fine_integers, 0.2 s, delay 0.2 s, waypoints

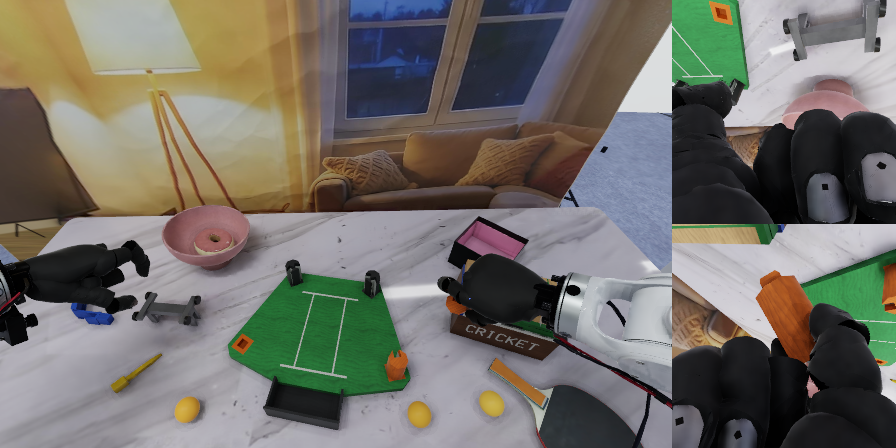R 441 -211 175, 21 15 -97, -87 -42 -25, 29, tips -57 -110 191, -45 -149 201, -50 -116 104, -25 -109 113, -14 -106 107. L 449 326 207, 6 -60 -80, 99 15 -4, 43, tips -28 112 211, -14 155 213, -23 116 122, -2 110 119, 11 106 111. Camera 164 -9 619, 72 1 -69, 0 -100 -2
44056,-21144,17478,-24558,15374,-1367,2879,-5662,-10973,19115,-4549,-14887,20112,-4989,-11604,10376,-2548,-10877,11285,-1409,-10647,10742,44855,32644,20737,16842,19980,-6119,4258,-2799,11150,21119,-1374,15532,21339,-2332,11640,12182,-244,10950,11930,1124,10614,11136

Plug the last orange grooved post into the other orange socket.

44738,-15973,16190,-23698,15697,182,0,-5674,-10992,19110,-4550,-14889,20114,-4989,-11604,10376,-2549,-10877,11284,-1409,-10648,10741,44941,33664,20995,16884,20072,-6034,4600,-2702,11211,21100,-1362,15509,21329,-2332,11640,12182,-246,10952,11928,1124,10614,11136
